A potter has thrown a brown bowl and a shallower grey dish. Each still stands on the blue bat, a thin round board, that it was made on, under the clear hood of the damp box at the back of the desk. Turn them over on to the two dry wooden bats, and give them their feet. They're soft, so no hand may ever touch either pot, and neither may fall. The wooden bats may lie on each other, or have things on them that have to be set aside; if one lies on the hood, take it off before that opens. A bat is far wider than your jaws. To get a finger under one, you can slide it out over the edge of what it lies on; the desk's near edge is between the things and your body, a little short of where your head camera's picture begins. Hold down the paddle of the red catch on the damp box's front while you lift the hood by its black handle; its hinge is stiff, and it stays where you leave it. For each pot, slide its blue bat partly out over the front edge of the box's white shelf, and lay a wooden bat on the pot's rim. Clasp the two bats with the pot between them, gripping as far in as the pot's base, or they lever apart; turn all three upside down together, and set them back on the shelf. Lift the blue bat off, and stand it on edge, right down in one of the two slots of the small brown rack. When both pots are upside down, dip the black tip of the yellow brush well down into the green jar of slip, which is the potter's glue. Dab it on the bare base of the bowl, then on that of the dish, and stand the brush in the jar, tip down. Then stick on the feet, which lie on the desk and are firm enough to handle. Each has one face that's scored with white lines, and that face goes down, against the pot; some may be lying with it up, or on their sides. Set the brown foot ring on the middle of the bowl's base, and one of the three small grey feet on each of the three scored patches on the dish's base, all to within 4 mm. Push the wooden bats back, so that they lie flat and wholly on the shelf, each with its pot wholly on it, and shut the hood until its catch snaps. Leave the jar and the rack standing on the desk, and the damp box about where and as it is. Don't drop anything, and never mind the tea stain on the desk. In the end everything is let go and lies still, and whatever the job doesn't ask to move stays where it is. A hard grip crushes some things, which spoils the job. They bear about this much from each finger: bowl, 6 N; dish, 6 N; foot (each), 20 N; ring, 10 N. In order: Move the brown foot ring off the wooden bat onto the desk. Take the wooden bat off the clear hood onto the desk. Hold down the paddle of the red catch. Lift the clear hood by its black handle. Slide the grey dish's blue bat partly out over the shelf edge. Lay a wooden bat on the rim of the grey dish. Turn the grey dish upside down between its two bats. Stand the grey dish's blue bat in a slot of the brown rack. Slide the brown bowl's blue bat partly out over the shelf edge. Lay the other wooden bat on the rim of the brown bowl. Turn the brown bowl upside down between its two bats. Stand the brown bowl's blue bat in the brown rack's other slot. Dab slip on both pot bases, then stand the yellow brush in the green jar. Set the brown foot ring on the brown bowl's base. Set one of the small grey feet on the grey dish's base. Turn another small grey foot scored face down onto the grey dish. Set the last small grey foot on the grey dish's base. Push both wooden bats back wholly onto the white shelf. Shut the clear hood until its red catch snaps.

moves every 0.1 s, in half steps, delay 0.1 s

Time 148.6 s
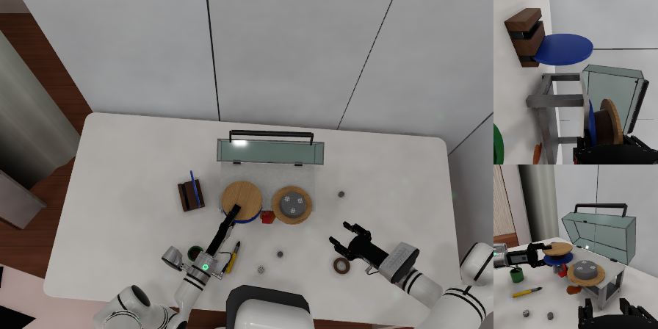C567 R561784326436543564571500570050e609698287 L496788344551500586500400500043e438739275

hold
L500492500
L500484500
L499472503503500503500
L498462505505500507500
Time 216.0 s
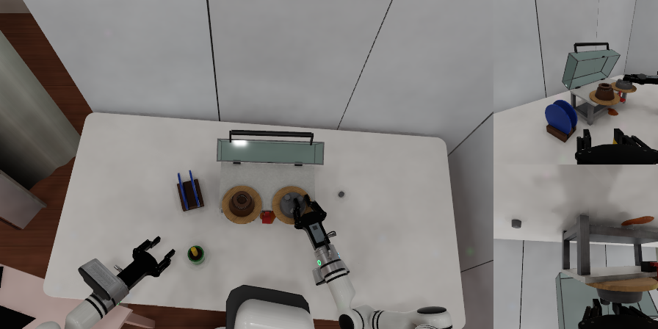C567 R538783350466506594406500466025e596736263 L449781317560538570576500435045e411724214

R508474494
R508474492
R523476499482506499500
R540478502464510498500
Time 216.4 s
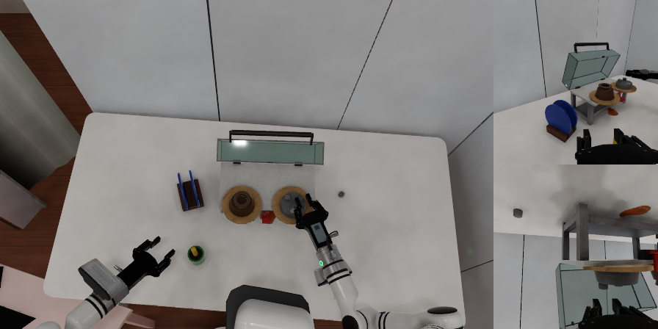C567 R538777349467508594406499467025e601731263 L449781317560538570576500435045e411724214

R575506513453514496508
R602536524447516494508
R599558533453516492505
R586570537459514491500
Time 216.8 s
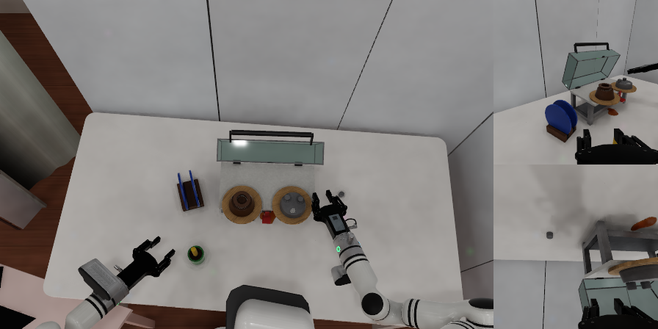C567 R551779351476536590403493477032e613718265 L449781317560538570576500435045e411724214

R570582537459514491500
R560584539463516490500
R544584537466516491500
R533586536465514493500
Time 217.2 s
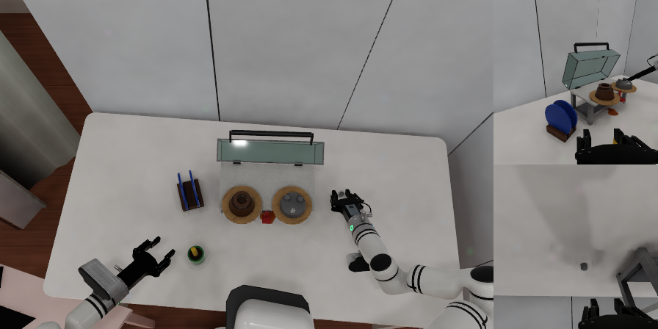C567 R570800359492566575400497492032e611708279 L449781317560538570576500435045e411724214

R516562528472510495500
R506536524483508496500
R495518513491504499500
R491504504e486494513
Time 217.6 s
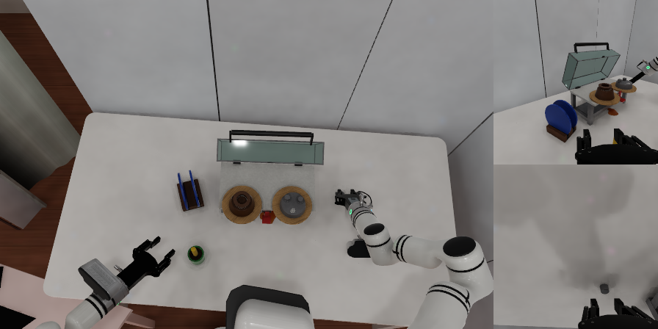C567 R576811364501578562400501500032e602705291 L449781317560538570576500435045e411724214

R491500499
R494500501
R496502500
R497502499
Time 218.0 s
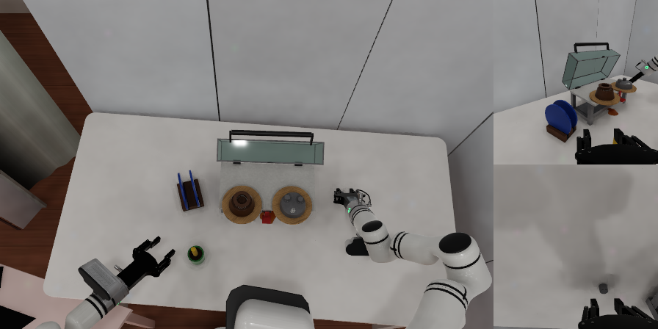C567 R575812364501579562400501501032e600704292 L449781317560538570576500435045e411724214

hold
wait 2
R498520505
R497540512
R494536507
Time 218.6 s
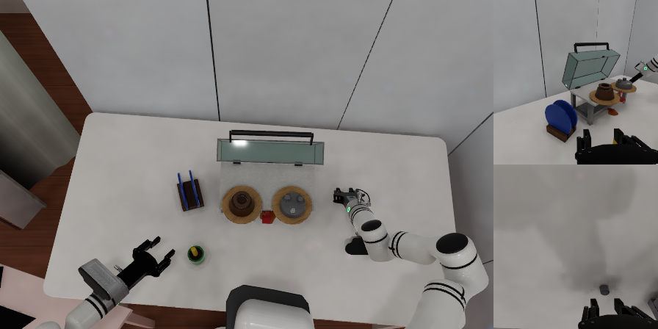C567 R576814366501579562400501501032e599706293 L449781317560538570576500435045e411724214

R491522499
R496508500
hold
R500500500500500500494
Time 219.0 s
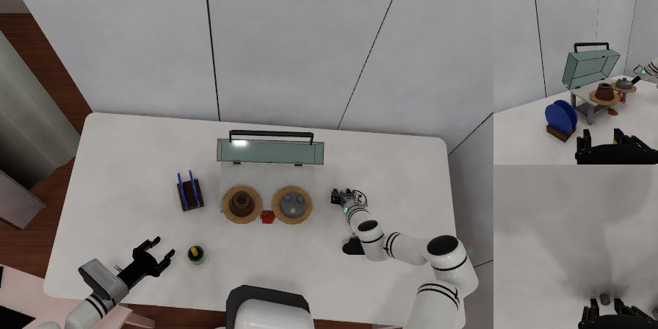C567 R575818366501579561400500501032e597709292 L449781317560538570576500435045e411724214

R500500500500500500494
R500500500500500500487
R500500500500500500487
R500500500500500500488
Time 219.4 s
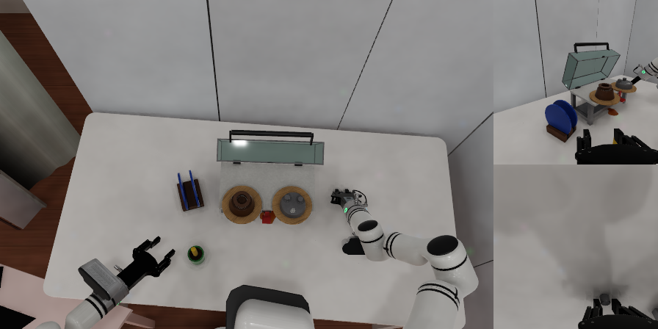C567 R574818366501579561400500501020e597709292 L449781317560538570576500435045e411724214

R500500500500500500494
hold
hold
R500488500
R503476501500500500506
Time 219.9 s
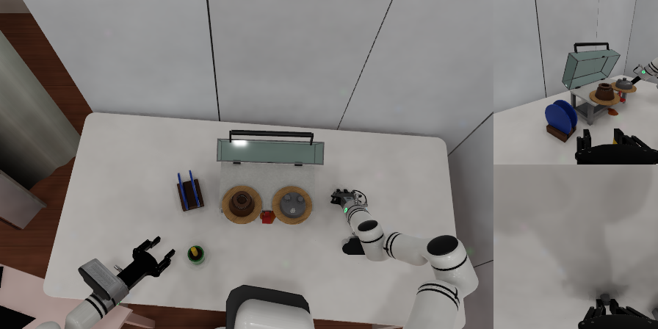C567 R574818366500579561400500501015e597709293 L449781317560538570576500435045e411724214

R506466504
R509464505
R497450499
R489436494
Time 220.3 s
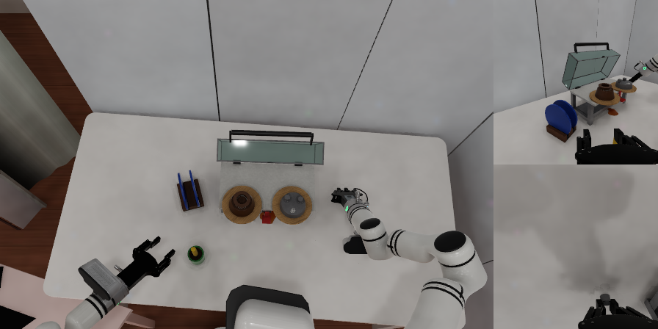C567 R574813366500579561400500500015e599705293 L449781317560538570576500435045e411724214

R472420486
R460410478
R450408474
R447412473
